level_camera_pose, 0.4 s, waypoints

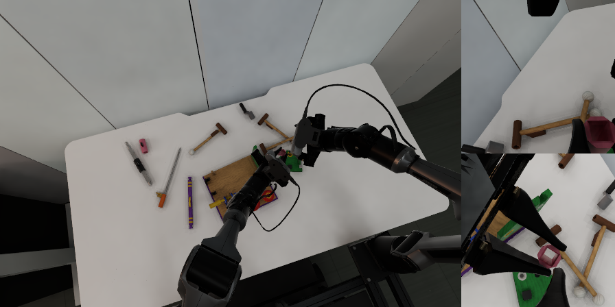R 197 688 266, -44 82 36, 23 -28 93, 72. L 164 757 243, 59 29 76, 68 32 -65, 21. Camera 916, 0 95 31, 100 0 0
R549672316456582536523472593072 L541689311559529576568532435021

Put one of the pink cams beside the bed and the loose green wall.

R549672317456582536523471593072 L558706292566545561561516422000
